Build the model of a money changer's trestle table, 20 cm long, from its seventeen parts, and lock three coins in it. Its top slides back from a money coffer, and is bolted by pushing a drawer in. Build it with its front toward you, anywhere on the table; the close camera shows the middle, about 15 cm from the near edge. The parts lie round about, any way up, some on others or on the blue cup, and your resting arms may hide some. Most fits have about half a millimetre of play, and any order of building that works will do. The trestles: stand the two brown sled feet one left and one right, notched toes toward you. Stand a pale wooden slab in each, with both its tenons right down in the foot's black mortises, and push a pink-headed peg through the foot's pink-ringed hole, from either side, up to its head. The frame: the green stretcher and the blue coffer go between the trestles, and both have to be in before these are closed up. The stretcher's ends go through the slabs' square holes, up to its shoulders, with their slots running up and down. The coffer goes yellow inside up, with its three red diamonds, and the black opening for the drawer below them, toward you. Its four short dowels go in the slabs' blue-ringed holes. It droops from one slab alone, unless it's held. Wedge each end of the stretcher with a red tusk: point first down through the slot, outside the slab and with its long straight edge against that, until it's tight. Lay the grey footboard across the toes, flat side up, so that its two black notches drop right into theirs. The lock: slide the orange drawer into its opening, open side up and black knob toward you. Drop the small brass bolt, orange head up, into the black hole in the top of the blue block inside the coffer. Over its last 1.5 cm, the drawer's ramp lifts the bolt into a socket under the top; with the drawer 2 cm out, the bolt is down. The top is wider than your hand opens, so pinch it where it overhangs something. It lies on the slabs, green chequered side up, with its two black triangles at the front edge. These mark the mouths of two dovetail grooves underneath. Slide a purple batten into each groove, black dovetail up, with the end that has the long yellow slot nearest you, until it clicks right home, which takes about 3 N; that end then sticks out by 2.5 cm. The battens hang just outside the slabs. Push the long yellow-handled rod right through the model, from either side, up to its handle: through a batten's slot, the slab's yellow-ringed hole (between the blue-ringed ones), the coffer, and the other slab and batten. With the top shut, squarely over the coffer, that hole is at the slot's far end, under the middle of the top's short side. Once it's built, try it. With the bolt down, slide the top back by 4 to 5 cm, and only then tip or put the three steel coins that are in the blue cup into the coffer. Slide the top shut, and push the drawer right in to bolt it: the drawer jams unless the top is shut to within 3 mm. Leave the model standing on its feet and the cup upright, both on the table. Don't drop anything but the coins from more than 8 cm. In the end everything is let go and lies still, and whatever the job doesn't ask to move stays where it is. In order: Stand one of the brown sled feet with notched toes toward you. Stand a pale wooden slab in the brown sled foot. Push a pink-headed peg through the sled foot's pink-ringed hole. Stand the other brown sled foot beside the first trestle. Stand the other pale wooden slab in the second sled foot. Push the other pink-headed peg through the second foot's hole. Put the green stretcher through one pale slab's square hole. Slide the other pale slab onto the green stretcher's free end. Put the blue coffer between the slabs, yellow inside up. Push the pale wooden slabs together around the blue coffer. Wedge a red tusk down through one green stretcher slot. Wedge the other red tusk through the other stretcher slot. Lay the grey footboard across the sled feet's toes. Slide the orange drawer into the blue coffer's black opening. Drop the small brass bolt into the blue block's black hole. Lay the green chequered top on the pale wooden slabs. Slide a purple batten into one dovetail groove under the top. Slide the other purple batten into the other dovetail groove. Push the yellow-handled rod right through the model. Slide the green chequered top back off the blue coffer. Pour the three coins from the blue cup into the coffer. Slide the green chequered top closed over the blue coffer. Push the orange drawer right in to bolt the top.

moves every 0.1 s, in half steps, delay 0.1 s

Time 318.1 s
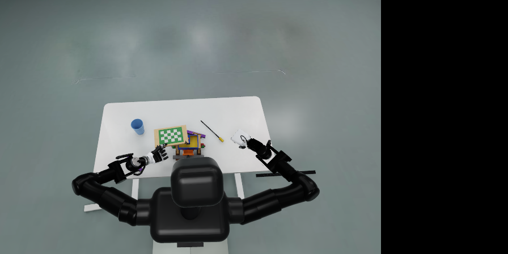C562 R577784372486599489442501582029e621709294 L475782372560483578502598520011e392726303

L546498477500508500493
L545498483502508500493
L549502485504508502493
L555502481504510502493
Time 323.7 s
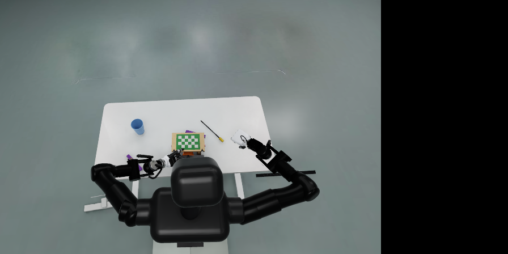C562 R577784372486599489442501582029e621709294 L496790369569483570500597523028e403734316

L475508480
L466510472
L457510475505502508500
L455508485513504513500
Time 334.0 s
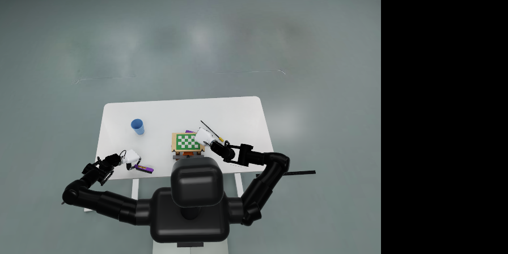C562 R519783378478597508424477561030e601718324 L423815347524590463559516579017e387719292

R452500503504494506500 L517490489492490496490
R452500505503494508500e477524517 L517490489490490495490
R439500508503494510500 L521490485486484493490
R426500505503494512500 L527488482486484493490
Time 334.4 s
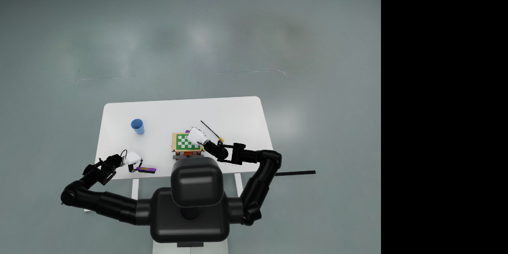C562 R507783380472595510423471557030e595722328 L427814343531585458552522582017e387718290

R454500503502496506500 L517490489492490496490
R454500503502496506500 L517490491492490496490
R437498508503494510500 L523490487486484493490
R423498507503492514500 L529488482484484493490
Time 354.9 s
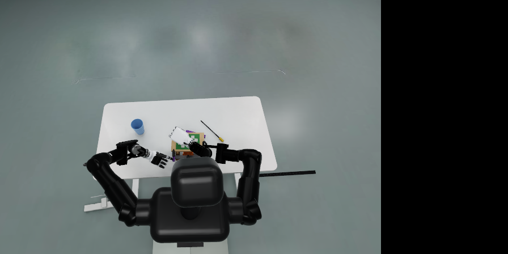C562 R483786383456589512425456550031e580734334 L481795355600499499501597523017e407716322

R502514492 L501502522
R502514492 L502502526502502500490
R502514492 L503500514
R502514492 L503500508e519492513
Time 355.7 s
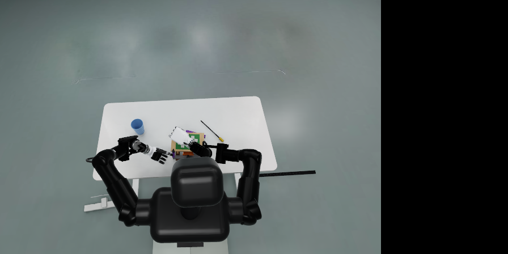C562 R483786383456589512425456550031e580734334 L480795362600500499500597524017e412716326

R502514492 L504500504
R502514492 L504498506e517494511
R502514492 L503498508e519492511
R502514492 L503498508
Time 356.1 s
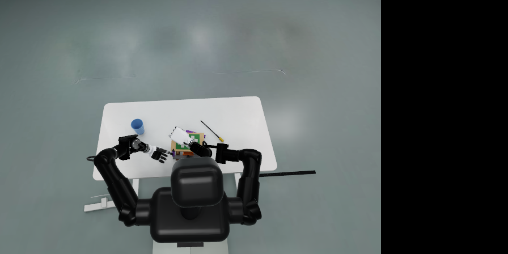C562 R484786383456589512425456550031e580734334 L480795363600500499501597524017e413715327

R502514492 L504498506
R503514490 L502498506
R501514490 L502498506
R501514490 L502498504e510496505
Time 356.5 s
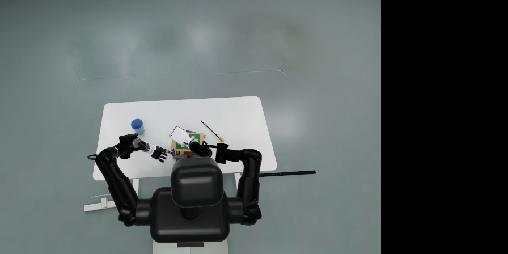C562 R484786383456589512425456550031e580734334 L481795363600500498501597523017e415715328

R501514490 L502498504e508496504
R501514490 L502498504
R501514490 L502498504
R501514490 L502498504
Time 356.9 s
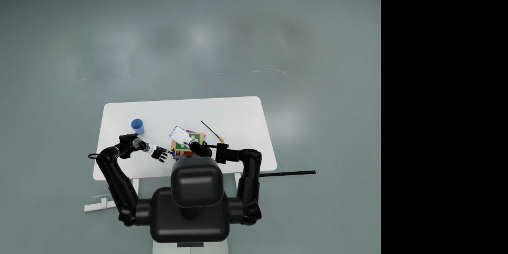C562 R484786383456589512426456551031e580734334 L480795364600500498501597523017e415715328

R501514488 L502498504
R501514488 L502498502
R501514490 L502498502
R501514488 L502498502
R501514488 L502498502
R501514488 L502498502
R501514488
R501514490 L502498506
R501514488 L501498510
R501514488 L502498508
R501514488 L502498506
R499514488 L502498504
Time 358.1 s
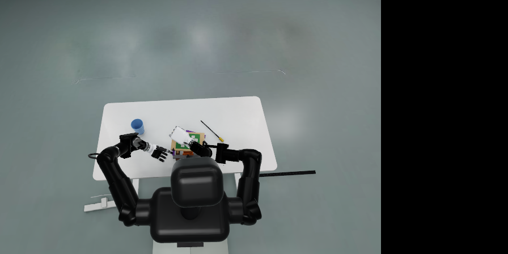C562 R484786384456589512426456551031e580734334 L480795364600500498501597523017e416715328

R499514488 L502498504
R499514486 L502498504
R499514486 L502498504
R499514488 L502498504
R499514488 L502498504
R499514486 L502498504
R499514486
R499514486
R499514486
R499514486
R499514486 L502500502
R499514486 L500500500
R499514488 L500500500500498498528
R499514486 L500500500500500498528
R499514486 L500500500500500500516
R501514488 L495510486496502504505
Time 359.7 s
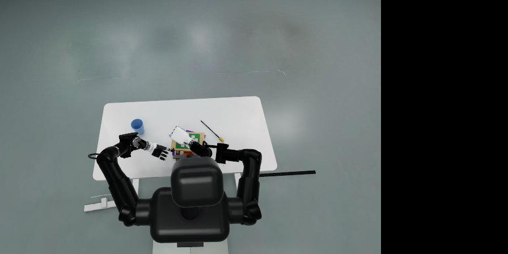C562 R484786383456589512426456551031e580734334 L481793367600498500502597526034e416715328

R501514488 L497510484496502504500
R501514488 L495512486496504504500
R501514488 L495512486496504504500
R501514488 L495512486
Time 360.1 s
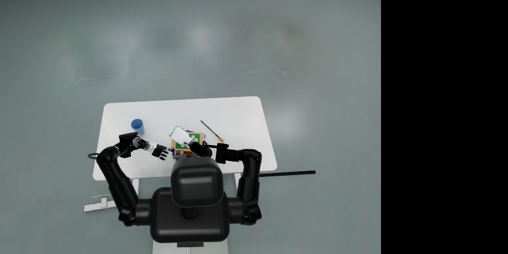C562 R484786383456589512426456551031e580734334 L481793367600498500502597525034e416714328

R501514488 L495512484
R501514488 L495512484
R501514488 L495512484
R501514488 L495512484
R501514488 L495512484
R501514488 L497510490
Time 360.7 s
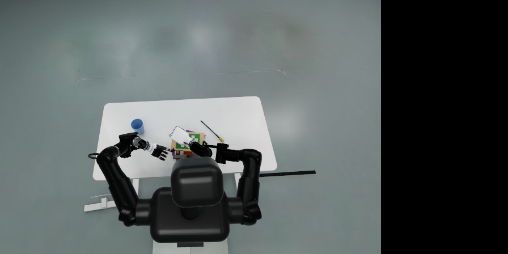C562 R484786383456589512426456551031e580734334 L481794366600499499501597524034e416714328

R501514488 L498506494
R501514490 L500504496
R501514490 L500502496
R501514488 L500502496
R501514488 L498502498
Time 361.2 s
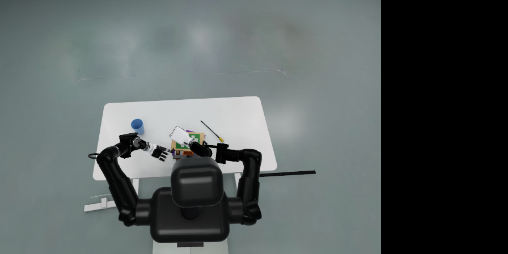C562 R484786383456589512426456551031e580734334 L481795365600499499501597524034e416715328

R501514490 L498502498
R501514490
R501514488
R501514488
R501514490
R501514490
R501514488
R500510492 L490502501
R500504496 L482502501
R500496498 L474502500
R500490498 L472502500
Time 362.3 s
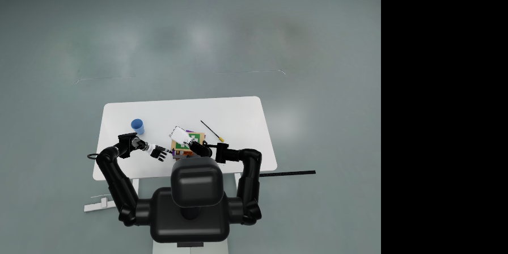C562 R484786383457590510425458551031e580734334 L478795365600499498501597524034e415715328

R500484500 L474502500
R498486500 L484500499e506492502
R498488500 L492500500e512490507
R498486500 L506494504
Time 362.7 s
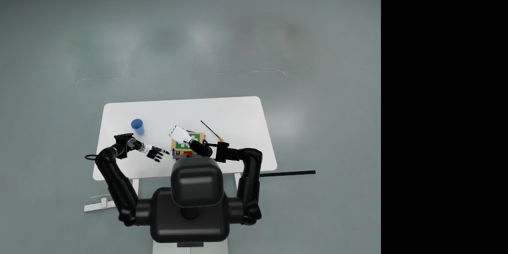C562 R484784383458590510424459551031e580732334 L474795365600500499500597523034e414714328

R498484500 L506496502
R500486498
R500486498
R498486500
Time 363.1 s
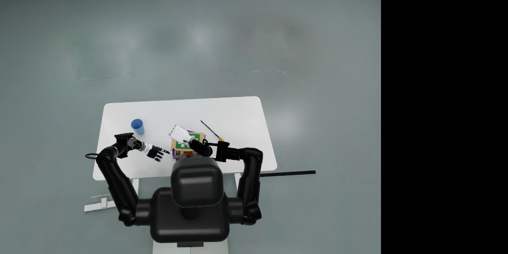C562 R484781383457590510424459551031e580731335 L474795365600500499501597524034e415714328

R498490500
R498494498 Le512494507
Le512494507
L506496500
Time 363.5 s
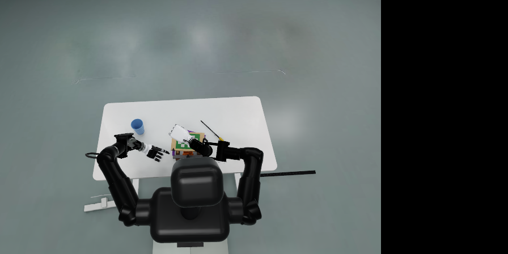C562 R484780383457590510424458551031e581730335 L474795365600500499500597523034e416713328

hold
hold
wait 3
R509494523498504500500
R515488545494508500500
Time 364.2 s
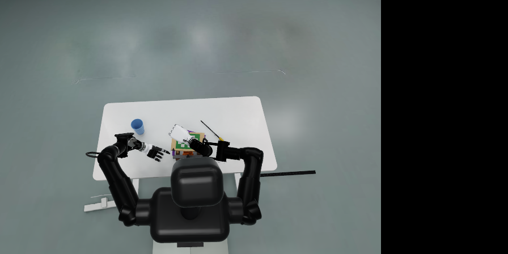C562 R484780384457590509425459551031e581730335 L474795365600500499501597523034e417713329

R528490560488516499508
R536498562484520501508
R529502548488516501506
R533510544486518499508
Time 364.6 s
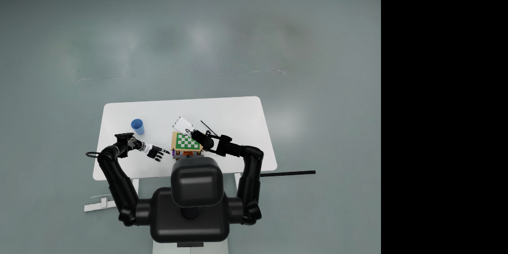C562 R491779396458591506432464564034e580729335 L474795365600500499501597523034e417713329

R539520545482522501507
R532514534488516501505
R534522526486516501508
R544530531480524501508
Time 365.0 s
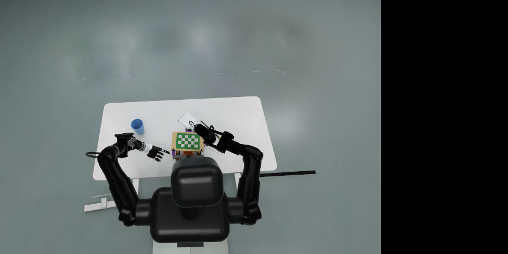C562 R498782403458591502441471576040e579729335 L474795365600500499501597524034e417713329

R533524524486518499505
R531524520488518501506
R541536525484524503506
R535530520488518501505
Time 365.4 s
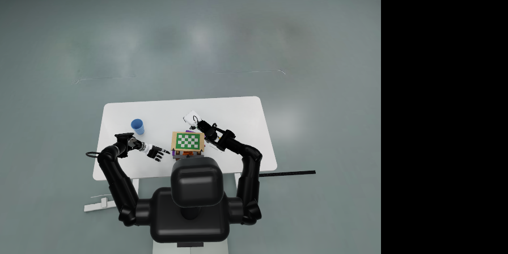C562 R506788408457590498455480587045e579731335 L474795365600500499501597524034e417713329

R533530514490518501500
R541540515486524503500
R535534512488518501500
R534536508488518501496
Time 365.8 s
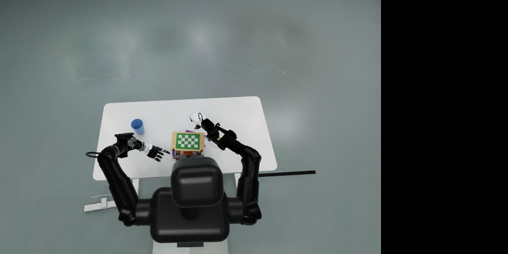C562 R514794411456590497467487593045e578734335 L474795365600500499501597523034e417713329

R542544509486526503500
R536538506490520501500
R532540500492518502495
R538550496490524503495
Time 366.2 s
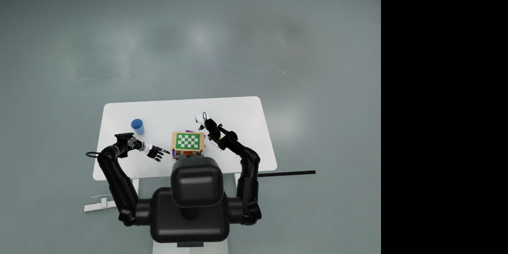C562 R521800413454589497481493598045e578738334 L474795365600500499501597523034e417713329

R536548496490520503495
R529544490492516503493
R527542486494516504495
R525542482494514502500
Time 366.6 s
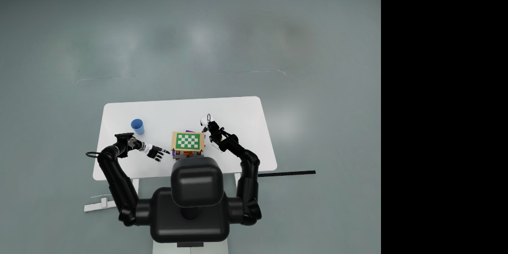C562 R528810411451587498495499600036e579742332 L474795365600500499501597524035e417713329

R521534485494512502500
R513522491496508502500
R511518491
R509516489498504500500
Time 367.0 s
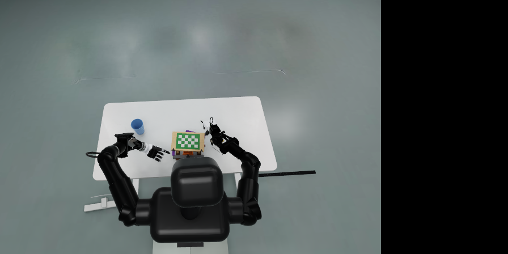C562 R530814409450587499501502600036e581745331 L474795365600500499501597524035e417713329

R507518486
R505514488498504500500
R507514490
R505514490
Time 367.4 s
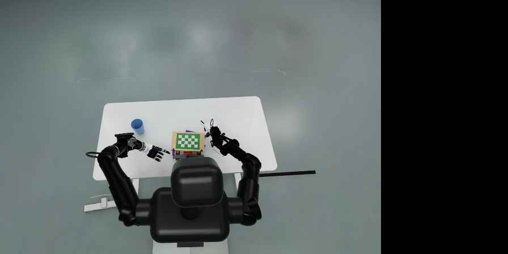C562 R532817407450587499504503600036e582746330 L474795365600500499501597524035e417713329

R505514490500502502500
R504510492
R504506496
hold
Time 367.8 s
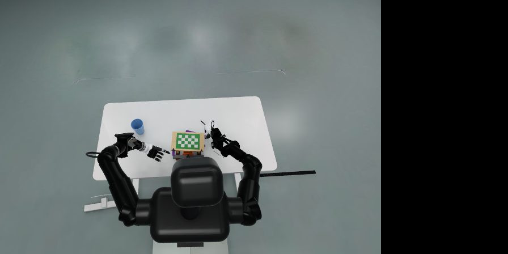C562 R532818406450586500504503600036e582747329 L474795365600500499501597524035e417713329

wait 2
R496510500
R492516500
R488518497
R492512498
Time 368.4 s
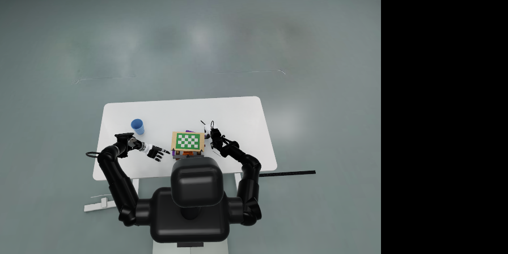C562 R531820406450586500505503600036e581748329 L474795365600500499501597524035e417713329

R492510500
R492512500
R490514499
R490516497
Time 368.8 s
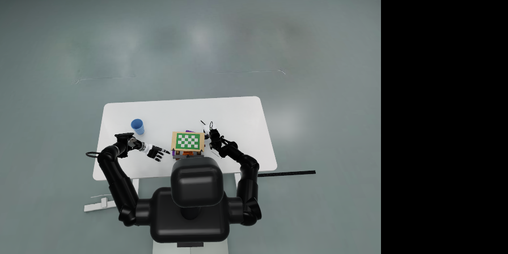C562 R530822406450586500505503600036e579749330 L474795365600500499501597524035e417713329

R492510498498500498467
R496506498498500498467
R498500500500500500486
R500500500500500500486
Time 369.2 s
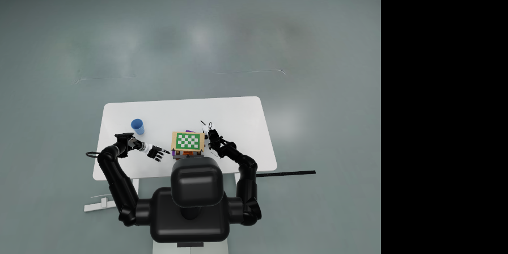C562 R529823406450587500505503600018e578750330 L474795365600500499501597524035e416712328

R500502500500500500486
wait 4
R500488498 L486488503506502500500
R502476498 L472474506514506503500
R528468496494506508490 L469466512524510505500
R553468489489514513490 L477462515530514508500
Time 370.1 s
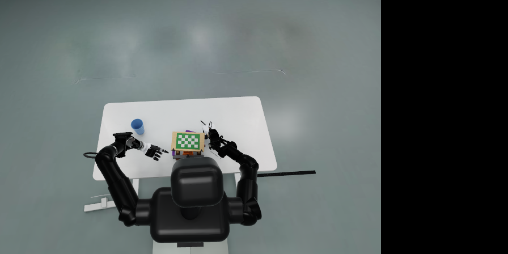C562 R530820405448585498506506600018e582748329 L471791366600502493500595533035e415709327

R571474484487518515490 L489466515530514508500
R572482474485518515490 L497472516528512506500
R561486478489516511490 L501482512522510505500
R558484474489518513490 L507484512524510505500
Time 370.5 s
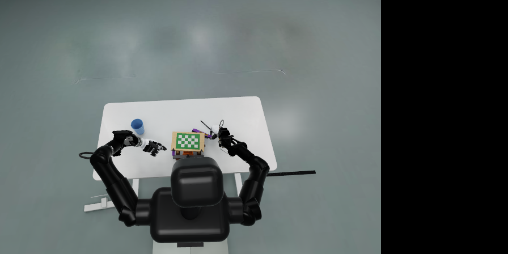C562 R543816400439579497517516597018e593746325 L470786368598508485500587550035e413704325

R556482463487520517490 L511482513528512506500
R552486471489516511490 L509484511520510503500
R546484467489518511490 L509486513522510505496
R545478457489522517490 L513488513528512508500
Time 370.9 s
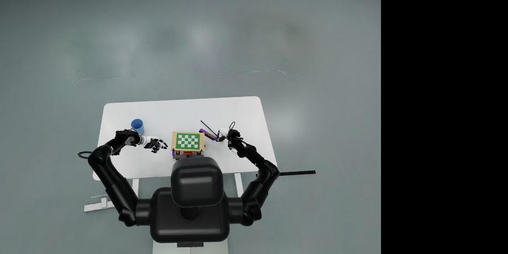C562 R552813393430572499527527592018e603743319 L472783369596516478502577563035e413701324

R538484466493516512490e542472471 L513486509520510505500
R537484460491516513490e540466468 L515488511522510505500
R535476450489520517490 L519488515530514508500
R532484466493516512490 L517488509520510503500
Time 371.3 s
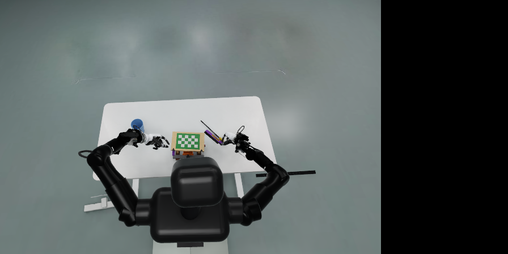C562 R559809384422562504535538586018e611739311 L476781372593525473505564576035e414699323

R523486459493516514490 L519490509520510503500e496498498
R518480443489522521490 L523492511528514508500e498498498
R521488459491514511490e526464472 L514496507518508505500
R515490457493514514490e522460471 L518496507520510505500
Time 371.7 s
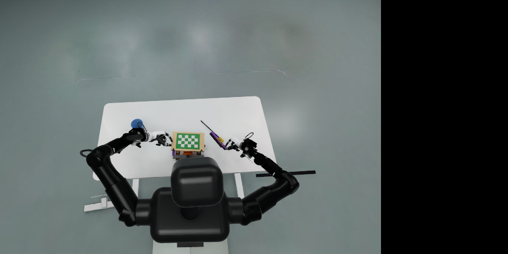C562 R563807375416554510540548578018e617735303 L480779373590531470509553584035e414698323

R507478444493518522490 L527494514530514508500
R506482430486520525490 L539490514534518508500
R500486430486520527490 L539492512534518508500
R492488431488520527490 L543494513532518508500
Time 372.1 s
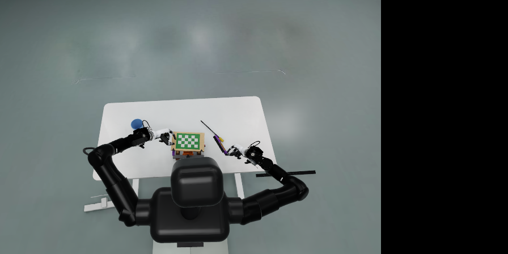C562 R562803363409538519540561569018e622728295 L486778376585544469517533593035e417696324

R486490429486518527490 L543496513532516508500
R491494455491510515490 L528498506520510503500
R486496459491510515490 L530500504518510503495
R473492446489514523490 L535500512528514508495
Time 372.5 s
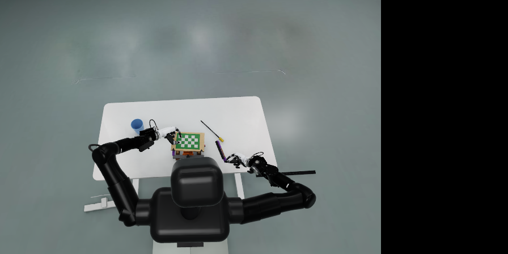C562 R559801353407525526536572560018e624724288 L492778378580552471524517596034e421696326

R481498457491508515490 L532500506520512505500
R477500458489508517490 L534502506518512505500
R463496450486512525490 L541502513526514508500
R473500456489508517490 L534502508520510505500
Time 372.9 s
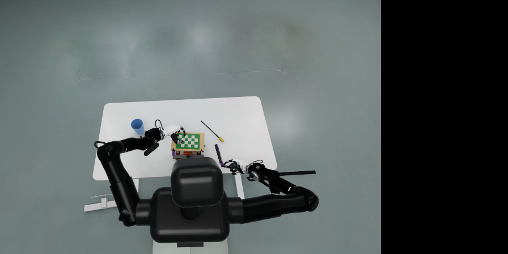C562 R553800343406512532528581551018e625723285 L500778380575561473533502595032e426697329

R468500460489506517490 L538504506520510505500e521512513
R455498455487508523490 L545508511526512506500
R460500459489506519490 L540510506520510505500
R456498465489508517490 L544516507518510505500
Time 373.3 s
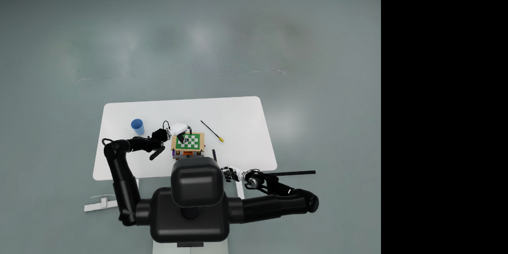C562 R546800335407503536519588543018e625725284 L508779381571567477540489591032e432699332

R444496464485510521490 L555518511524512507500
R446496465487506521490 L552518505520512505500
R447492475489508517490 L544518501512508505500
R447490483489510515490 L534518502508504502500
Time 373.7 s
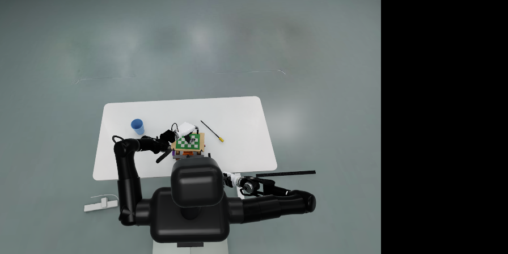C562 R536800330410495543511593534018e624730284 L517781383567572482546479586032e439702334

R449488483491506515490 L532516502506504502500e511528509
R459492487491506511490 L524514501504502502500e502528508
R474494492496504508490 L508514502
R478492497498502506490 L502508500
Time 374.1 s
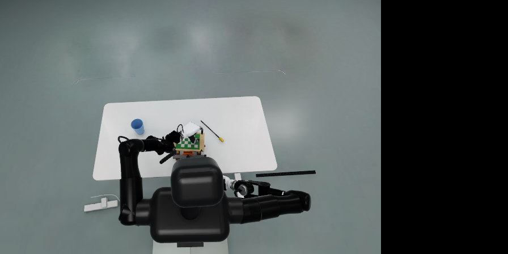C562 R528798328413490548505596529018e623735285 L522783384566573483548477585032e442706336

R480492499496504504490
R478490501498504504490
R482490501500502504490 Le486514501
R484490501498502504490 Le484514501
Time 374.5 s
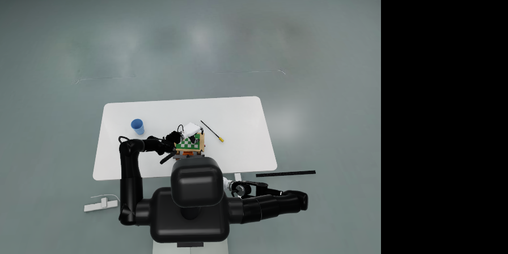C562 R525797328414489550504596527018e623738286 L524783383566573483549476584032e442707336

R486492501498502504490 L492506503
R486492501 L494504502
R486492503500502504490
R488492501
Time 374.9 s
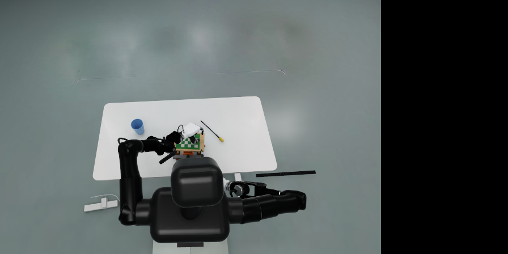C562 R523796328415489552502597525018e622740287 L523784384566573483548477585032e440708336

R494494500
Le490508499
Le490508499
L496502500
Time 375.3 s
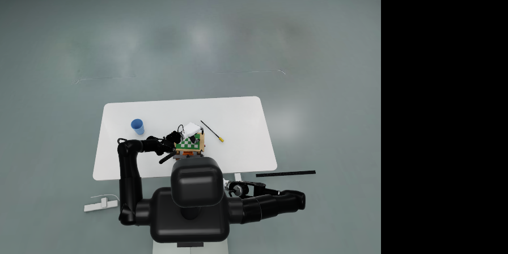C562 R522796328415488552502597525018e622741287 L523783384566573483548476585032e440709336

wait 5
L500504500
L500508500
L500514500
L500518500502502500500
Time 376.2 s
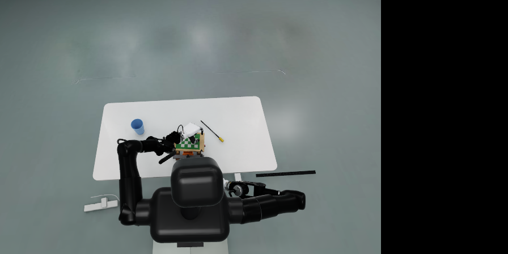C562 R522796328415488552501597525018e622741287 L522785384566573483548477585032e439710336

L500518500
L500516500e492524502
L500512500e488522501
L494512504
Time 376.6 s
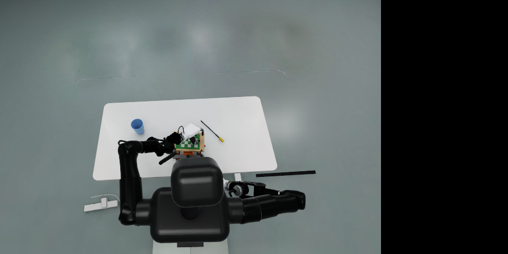C562 R522796328415488552501597525018e622741287 L523787383566573483549476584032e439713336

L498508506
L498508506
L498510504
L498514502
